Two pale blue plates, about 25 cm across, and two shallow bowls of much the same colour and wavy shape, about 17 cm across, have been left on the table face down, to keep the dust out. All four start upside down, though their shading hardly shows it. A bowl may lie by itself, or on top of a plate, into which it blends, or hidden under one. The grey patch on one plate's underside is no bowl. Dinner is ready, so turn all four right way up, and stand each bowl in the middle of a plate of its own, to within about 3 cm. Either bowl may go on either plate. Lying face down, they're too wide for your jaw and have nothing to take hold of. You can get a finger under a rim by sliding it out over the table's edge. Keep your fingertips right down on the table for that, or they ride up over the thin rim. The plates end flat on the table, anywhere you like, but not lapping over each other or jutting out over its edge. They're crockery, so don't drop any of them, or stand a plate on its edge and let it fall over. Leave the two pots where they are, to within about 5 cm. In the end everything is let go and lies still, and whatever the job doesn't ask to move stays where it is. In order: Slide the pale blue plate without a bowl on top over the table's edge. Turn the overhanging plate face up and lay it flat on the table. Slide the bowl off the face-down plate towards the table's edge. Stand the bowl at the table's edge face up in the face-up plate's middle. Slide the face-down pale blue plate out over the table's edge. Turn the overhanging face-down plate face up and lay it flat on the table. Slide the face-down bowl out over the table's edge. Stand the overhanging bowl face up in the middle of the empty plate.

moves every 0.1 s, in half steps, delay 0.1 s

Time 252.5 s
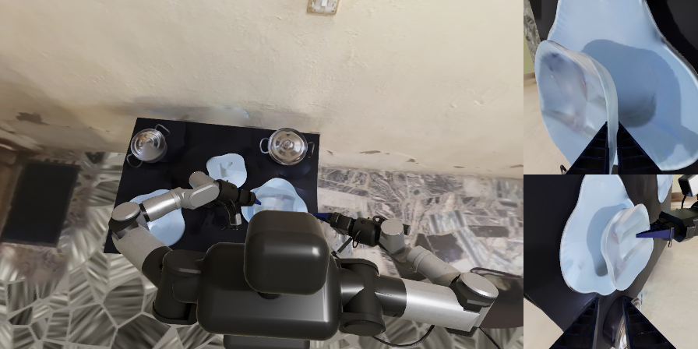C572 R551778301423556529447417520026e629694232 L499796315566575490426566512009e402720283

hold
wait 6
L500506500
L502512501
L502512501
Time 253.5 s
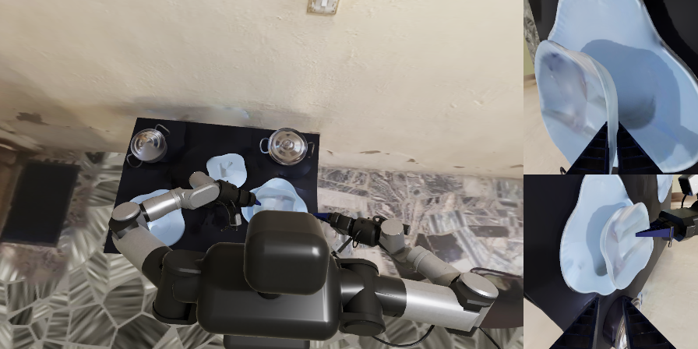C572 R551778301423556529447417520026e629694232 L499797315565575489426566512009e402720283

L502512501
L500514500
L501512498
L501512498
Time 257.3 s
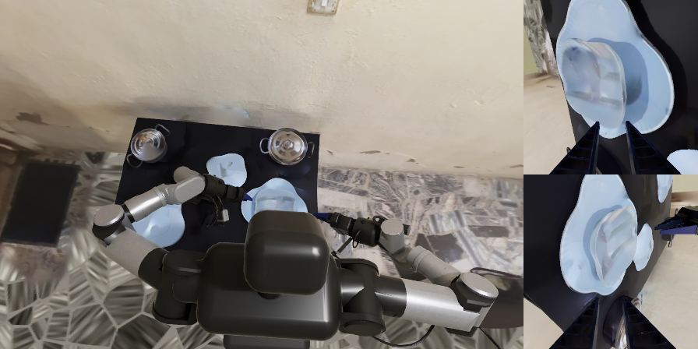C572 R551778301423556529447417520026e629694232 L488785317567574491427567510037e392708276

L429490501488458493540
L391494499481438493540
L380490499478426490538
L372496498476422491526
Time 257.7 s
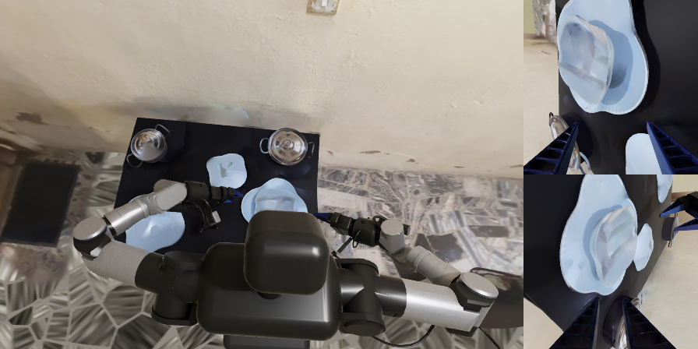C572 R551778301423556529447417520026e629694232 L466782318571569514438571467094e385697263

L378500500476424491511
L382504502476422491500
L383506502474422490500
L390508503475424488500
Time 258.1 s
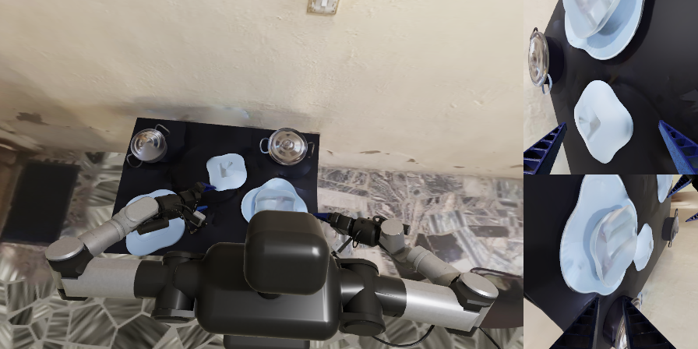C572 R551778301423556529447417520026e629694232 L442782320561568540475565428100e381686249

L390510507476422489500
L396512507475422486500
L401512507476422484500
L403514512479422483500
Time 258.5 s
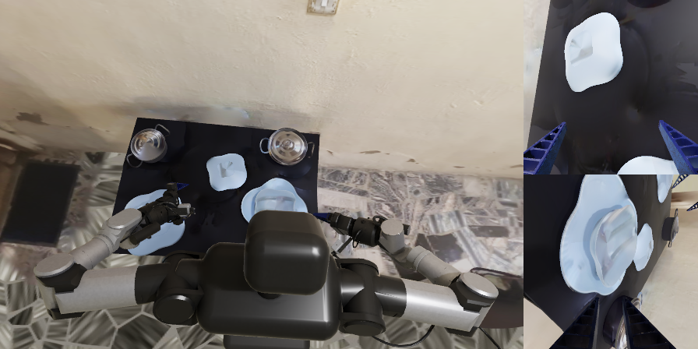C572 R551778301423556529447417520026e629694232 L423784322543571556521553418100e381683242

L408516512479422481500
L411516513479422481500
L411518513479424481500
L414518517482424480500
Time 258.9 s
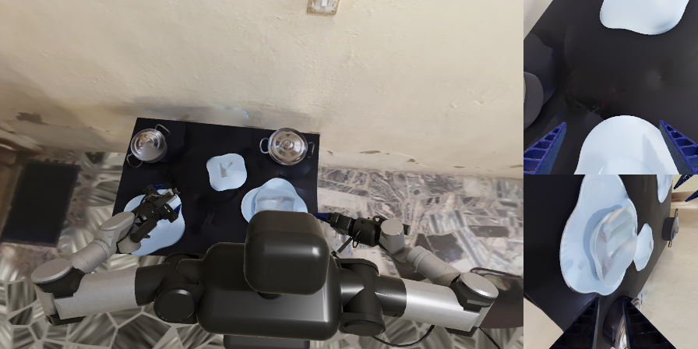C572 R551778301423556529447417520026e629694232 L402788325516576563576531443100e381683241

L416520517484422479500e498518510
L421522517484422479500e498526512
L422524519485422477500
L425524523488420476500
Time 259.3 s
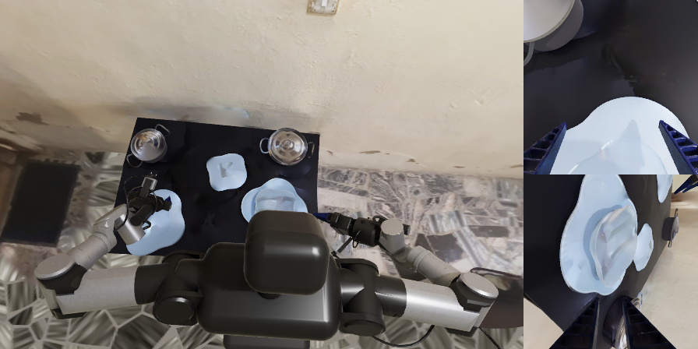C572 R551778301423556529447417520026e629694232 L388792328497582557598513487100e381686244

L426524521489422479500
L447518516491442484500
L463512514496460488500
L481506505498480495500
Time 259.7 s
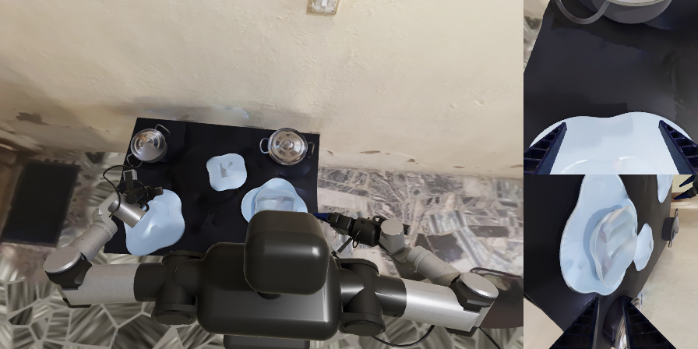C572 R551778301423556529447417520026e629694232 L376796331484587547595500531100e381692248

L492504499498494499500
hold
hold
hold
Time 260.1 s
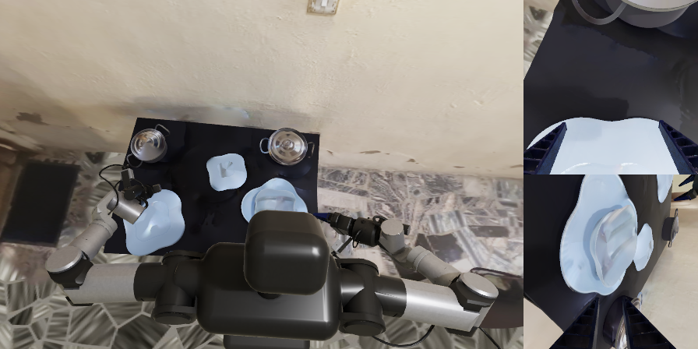C572 R551778301423556529447417520026e629694232 L375796331484587547594500533100e381694249

hold
L499506502
L500512506
L498510506
L498510506
L498512506
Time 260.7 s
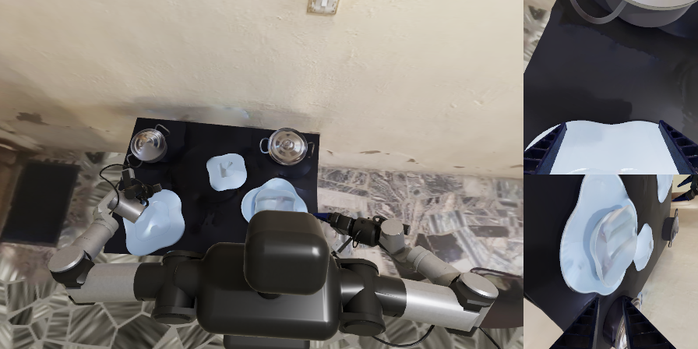C572 R551778301423556529447417520026e629694232 L375798333484587547595500533100e381696249

L500512504500502500500
L499510504
L498512506
L500510504
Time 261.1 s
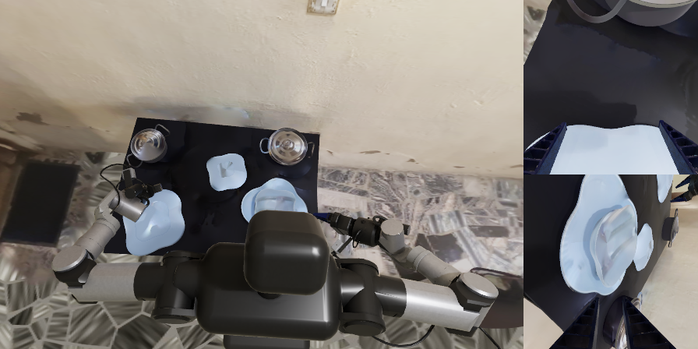C572 R551778301423556529447417520026e629694232 L375801333484587547595500532100e382699250

L500510504
L499514504
L497512501
L497512501
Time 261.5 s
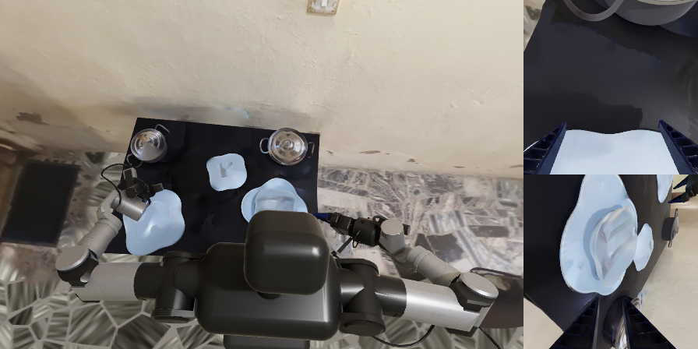C572 R551778301423556529447417520026e629694232 L375803334484587547595500532100e382702250

L499514502
L500512500
L500512500
L498512499
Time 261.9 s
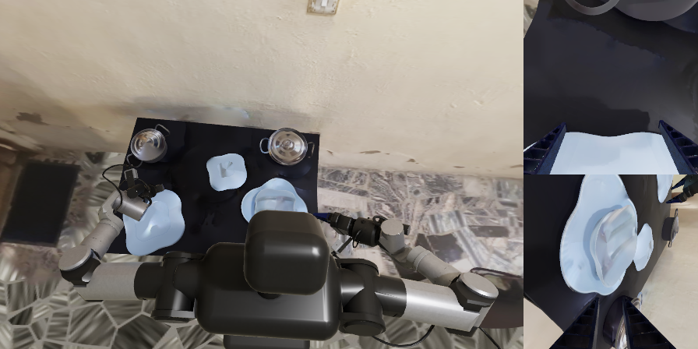C572 R551778301423556529447417520026e629694232 L375806334484587547595500532100e383704250

L500512500
L499510502
L500510500
L498510499
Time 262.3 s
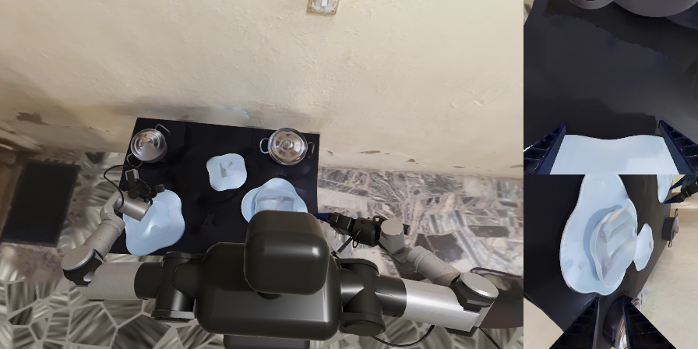C572 R551778301423556529447417520026e629694232 L375808334484587547595500532100e383706250

L500508500
L500508500
L500500500
L500500500
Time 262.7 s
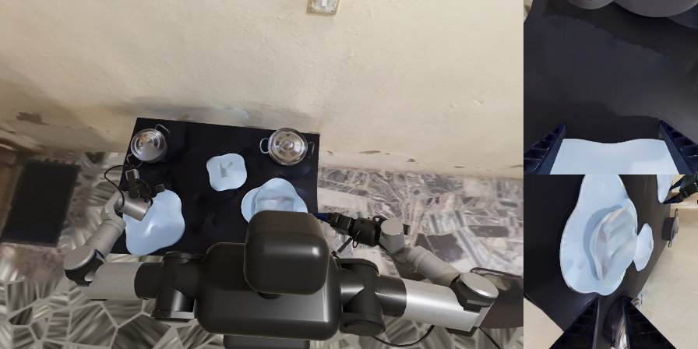C572 R551778301423556529447417520026e629694232 L375808335484587547595500532100e384707251

hold
hold
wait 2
L502502490
L505502481501502503500
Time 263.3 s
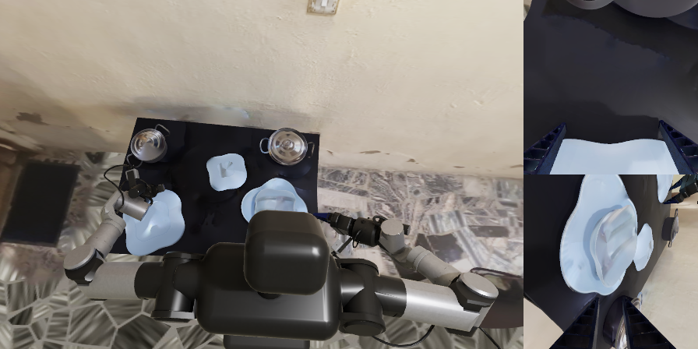C572 R551778301423556529447417520026e629694232 L375808334484587547595501532100e383706249

L510500468
L516502457
L518502447
L521502440
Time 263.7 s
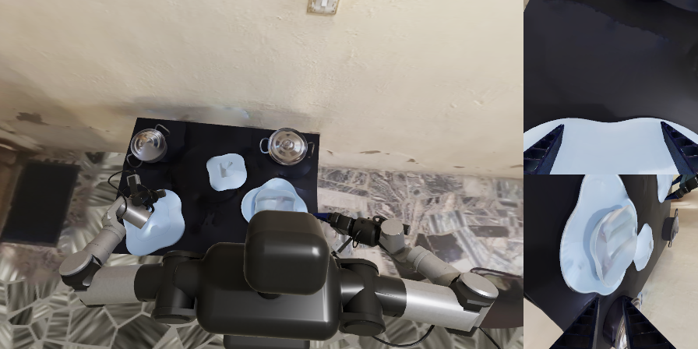C572 R551778301423556529447417520026e629694232 L378808326483586548595501531100e383704243

L522502436
L522502442
L515502461
L512502468
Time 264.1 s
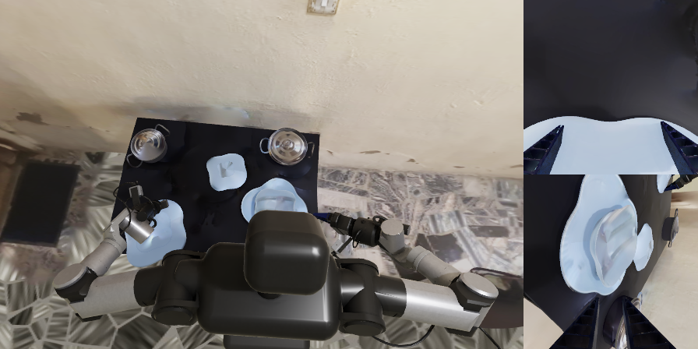C572 R551778301423556529447417520026e629694232 L381808317483586548595501531100e383702236

L512502468
L511502470
L508502473
L506502479
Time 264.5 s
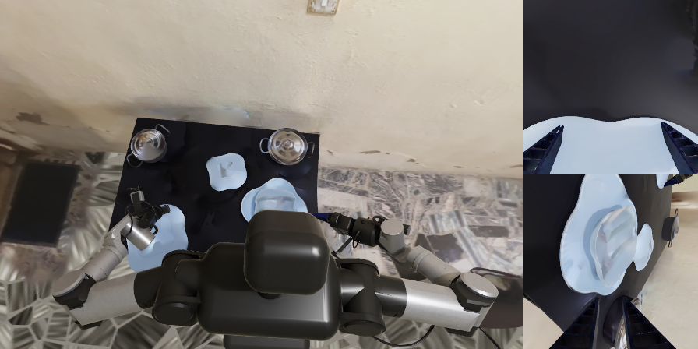C572 R551778301423556529447417520026e629694232 L382808312483586548595501531100e383701233

L506502485
L506502485
L505502482
L505502481
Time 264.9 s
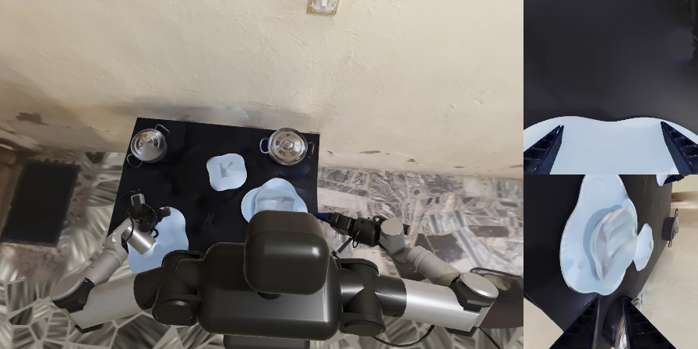C572 R551778301423556529447417520026e629694232 L383808310484586548595501531100e384701231

L506502485
L504502489
L502502494
L501502496
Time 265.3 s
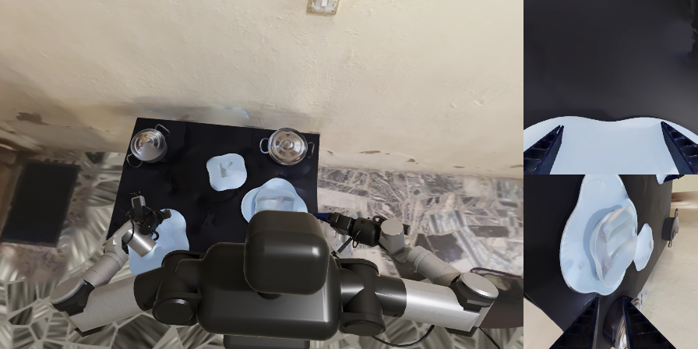C572 R551778301423556529447417520026e629694232 L384808308484586548595501531100e384701229

L501502496
L501502496
L501502496
L501502496
L501502496
L499476504508508501460
L496452511516518504460
L498422495529506496469
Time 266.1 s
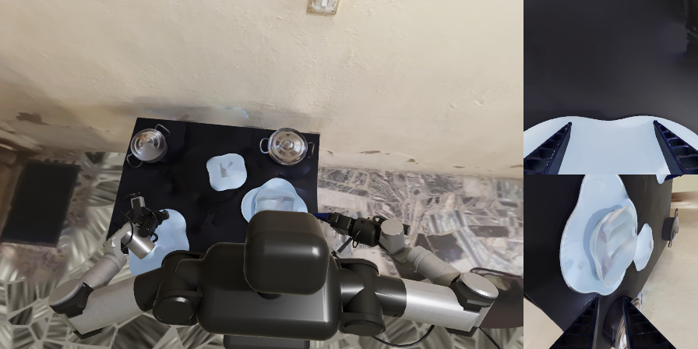C572 R551778301423556529447417520026e629694232 L384802309487582556597499525064e388698219

L502406473540490485488
L506416429542464469500
L508422411542448456500
L515444394539444449500
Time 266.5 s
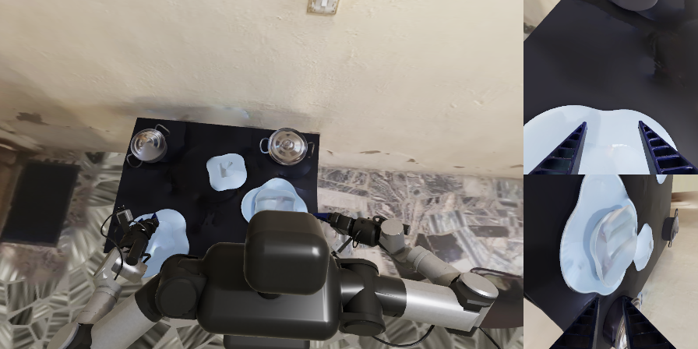C572 R551778301423556529447417520026e629694232 L386787297487567573586471542057e400694200

L519458389538446446500
L529486378535448443500
L533510369532452444500
L537530369530456445500
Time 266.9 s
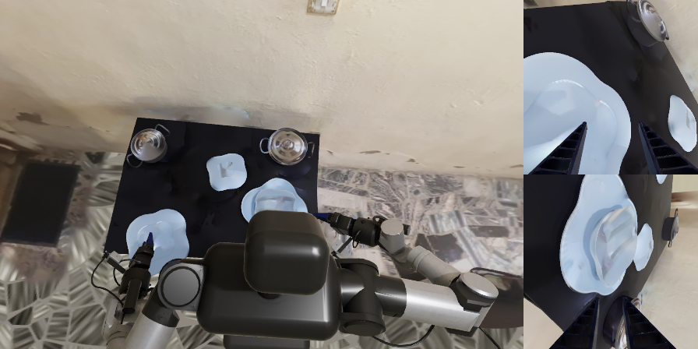C572 R551778301423556529447417520026e629694232 L392782274483551584546428553057e420692183

L540542372529460447500
L545552378526466450500e513540499
L544560384524472454500e509560505
L535550413517482466500
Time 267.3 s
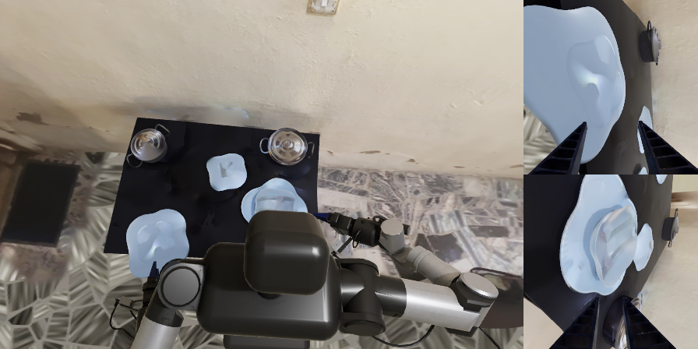C572 R551778301423556529447417520026e629694232 L401791249477540589502409541057e427697180

L525538439510488478500
L510516474506494490500
L505506493
hold
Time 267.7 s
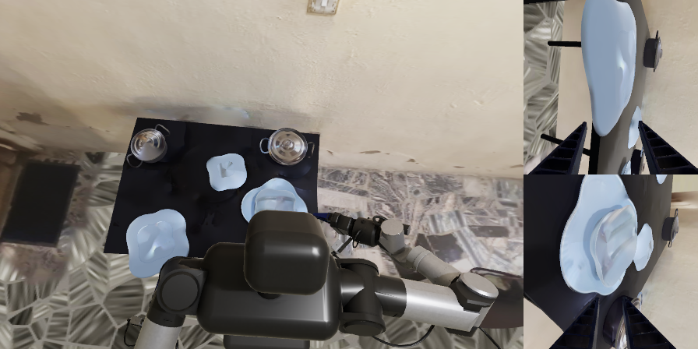C572 R551778301423556529447417520026e629694232 L404796242476538589490408537057e429706181

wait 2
L498516506507500503500
L495532507513500505500
L494546515516500504500
L490550520518500505500
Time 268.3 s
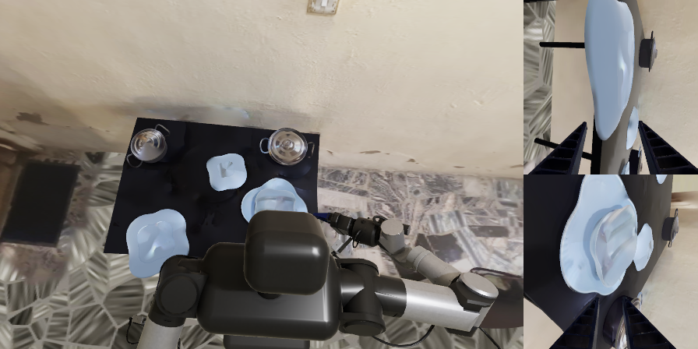C572 R551778301423556529447417520026e629694232 L403802244475528593493404527057e429716185

L490538532511502504500
L489524539
L487508540
L487500540
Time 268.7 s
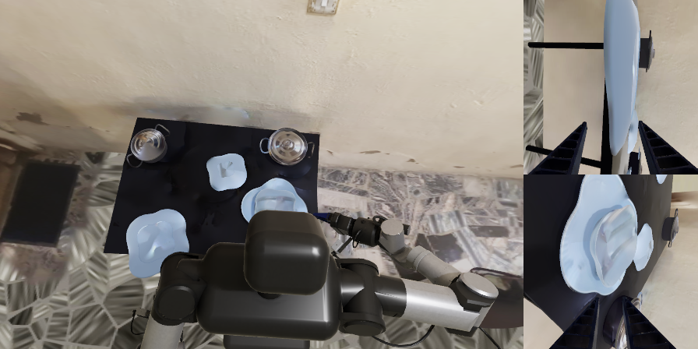C572 R551778301423556529447417520026e629694232 L402807250475526593494403525057e429725190

L489498528
L491498524
L491500522
L492498521
